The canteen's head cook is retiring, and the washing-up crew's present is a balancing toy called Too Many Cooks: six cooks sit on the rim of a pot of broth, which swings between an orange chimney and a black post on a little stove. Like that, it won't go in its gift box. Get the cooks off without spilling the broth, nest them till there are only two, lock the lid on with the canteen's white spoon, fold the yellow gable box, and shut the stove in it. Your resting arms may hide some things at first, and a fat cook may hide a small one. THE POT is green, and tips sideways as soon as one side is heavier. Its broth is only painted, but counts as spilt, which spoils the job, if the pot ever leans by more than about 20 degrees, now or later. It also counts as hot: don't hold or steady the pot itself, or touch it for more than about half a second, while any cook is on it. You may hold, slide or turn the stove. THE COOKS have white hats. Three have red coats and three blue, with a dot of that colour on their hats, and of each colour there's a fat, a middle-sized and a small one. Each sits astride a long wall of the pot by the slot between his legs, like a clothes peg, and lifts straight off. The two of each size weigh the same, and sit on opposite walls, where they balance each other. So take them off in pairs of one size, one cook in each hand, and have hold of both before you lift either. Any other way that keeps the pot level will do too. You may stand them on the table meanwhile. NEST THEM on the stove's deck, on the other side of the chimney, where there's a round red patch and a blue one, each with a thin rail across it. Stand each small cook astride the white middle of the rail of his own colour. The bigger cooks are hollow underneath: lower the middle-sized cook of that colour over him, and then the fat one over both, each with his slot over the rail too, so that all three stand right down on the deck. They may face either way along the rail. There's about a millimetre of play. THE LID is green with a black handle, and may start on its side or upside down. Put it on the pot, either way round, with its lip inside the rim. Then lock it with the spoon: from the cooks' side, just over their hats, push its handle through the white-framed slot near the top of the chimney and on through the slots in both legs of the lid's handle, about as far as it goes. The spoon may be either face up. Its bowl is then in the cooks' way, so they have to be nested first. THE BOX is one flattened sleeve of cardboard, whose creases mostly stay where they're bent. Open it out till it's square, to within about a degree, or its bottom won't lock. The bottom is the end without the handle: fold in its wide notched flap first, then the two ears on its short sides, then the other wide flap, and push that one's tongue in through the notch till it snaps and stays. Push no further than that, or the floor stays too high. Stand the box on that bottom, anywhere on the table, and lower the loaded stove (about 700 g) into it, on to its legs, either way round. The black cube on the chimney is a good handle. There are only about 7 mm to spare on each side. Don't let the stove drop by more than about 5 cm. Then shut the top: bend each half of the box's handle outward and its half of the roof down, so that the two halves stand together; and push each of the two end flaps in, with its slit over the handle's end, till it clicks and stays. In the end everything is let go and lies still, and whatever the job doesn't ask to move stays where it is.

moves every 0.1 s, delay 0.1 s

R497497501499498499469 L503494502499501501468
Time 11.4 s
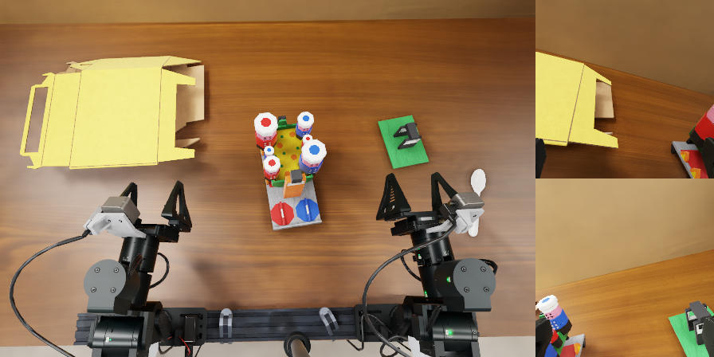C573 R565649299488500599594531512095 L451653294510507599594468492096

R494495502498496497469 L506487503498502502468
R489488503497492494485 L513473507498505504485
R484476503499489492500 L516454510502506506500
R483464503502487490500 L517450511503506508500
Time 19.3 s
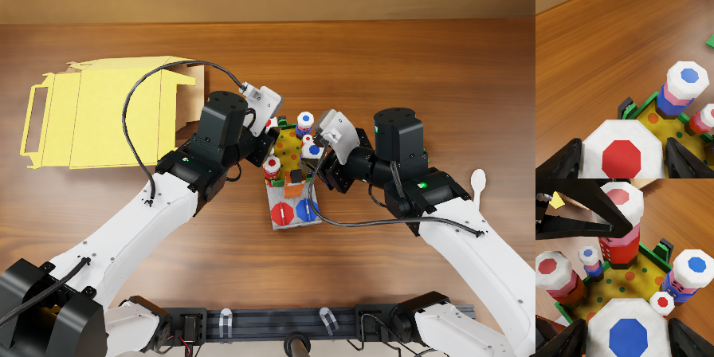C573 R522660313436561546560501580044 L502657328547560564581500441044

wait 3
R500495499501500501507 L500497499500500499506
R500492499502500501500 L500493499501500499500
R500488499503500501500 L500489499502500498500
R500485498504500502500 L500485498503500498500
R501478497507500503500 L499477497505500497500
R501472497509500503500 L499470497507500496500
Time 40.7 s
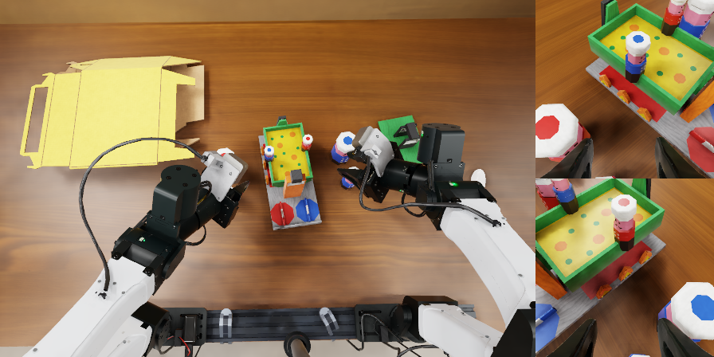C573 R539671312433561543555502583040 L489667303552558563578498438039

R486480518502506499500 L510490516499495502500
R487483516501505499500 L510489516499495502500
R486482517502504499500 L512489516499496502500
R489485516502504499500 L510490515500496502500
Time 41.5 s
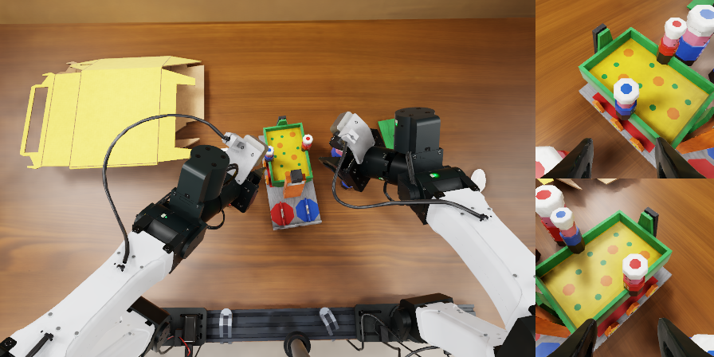C573 R530666315435562543557502582040 L496663308549561562580498439039

R492487514502503500500 L507493511500497501500
R493488513502503500500 L505494510500497502500
R496490511502503499500 L503495508500498502500
R497489511503503499500 L502495507
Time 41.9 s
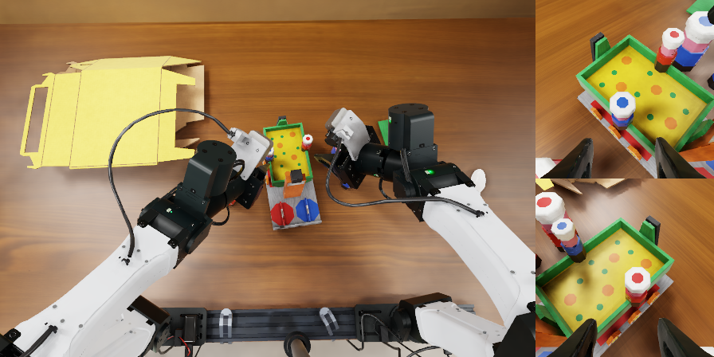C573 R528665316435563543557503582040 L498662310549561562580498440039

R498489510503503499500 L501496506
R498490510503503500500 L501496506
R499490510503503500500 L501496506
R499490510503502500500 L501496505
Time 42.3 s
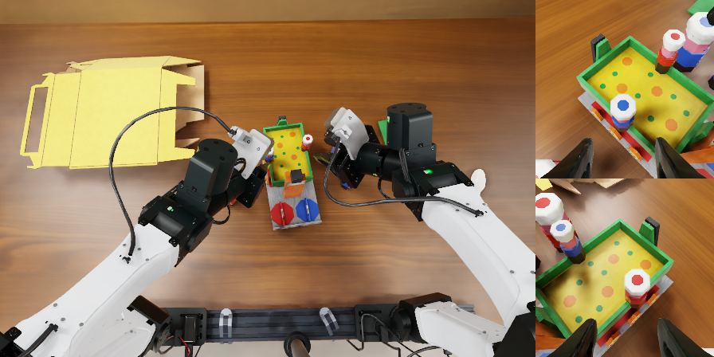C573 R527665317435563543557503582040 L498662310548562562580499440039

R499492508503502500500 L500498503
R499495505
R500499502
hold
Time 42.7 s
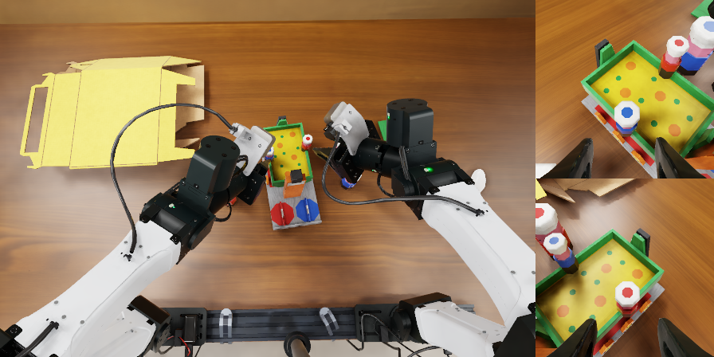C573 R527663319436562546559501581040 L498661311547562563581500441039

hold
hold
R498501502 L503501503501500499500
R496503503 L504501505
R492508505 L507505509
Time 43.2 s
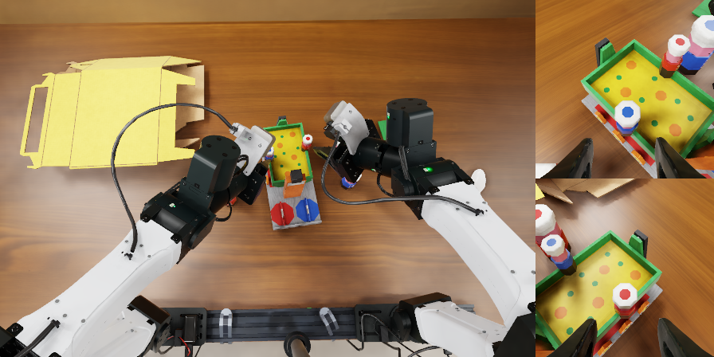C573 R527663319436561547559500581040 L498662312546562563581500441039

R490511506 L509506511
R492510504498501499500 L507504509
R494510503 L505505508
R495507505 L505503508
